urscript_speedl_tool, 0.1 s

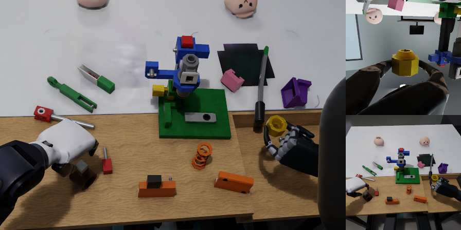R 321 710 448, -34 10 93, -94 1 -34, 39, tips -3 91 170, -5 148 186, -16 93 120, -33 96 122, -55 97 120. L -86 749 358, 0 100 -1, 62 1 78, 37, tips -1 108 159, -1 167 168, 8 104 106, 27 105 107, 46 109 110. Camera 849, 11 83 54, 99 -13 0

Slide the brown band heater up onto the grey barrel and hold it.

speedl(in_tool([0.000, 0.000, 0.000, 0.00, 0.00, 0.00]), a=5) # right
rq_move(255) # right
set_thumb([0.000, 0.000, 0.000]) # right
set_index([0.000, 0.000, 0.000]) # right
set_middle([0.000, 0.000, 0.000]) # right
set_ring([0.000, 0.000, 0.000]) # right
set_little([0.000, 0.000, 0.000]) # right
speedl(in_tool([0.016, 0.001, 0.058, 0.00, 0.00, 0.00]), a=5) # left
rq_move(134) # left
set_thumb([0.000, 0.000, 0.000]) # left
set_index([0.000, 0.000, 0.000]) # left
set_middle([0.000, 0.000, 0.000]) # left
set_ring([0.000, 0.000, 0.000]) # left
set_little([0.000, 0.000, 0.000]) # left
